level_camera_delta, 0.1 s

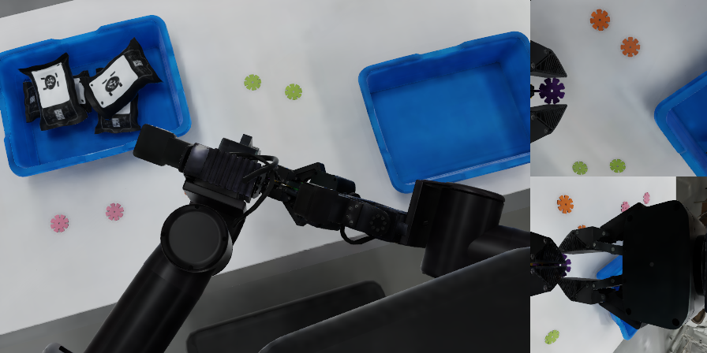R -5 891 204, -72 56 41, 31 -26 91, 1. L -33 901 217, 9 97 24, 34 -26 90, 32. Camera 1008, 0 97 22, 100 0 0

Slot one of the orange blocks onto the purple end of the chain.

R499499500500500500499 L500500500500500500512
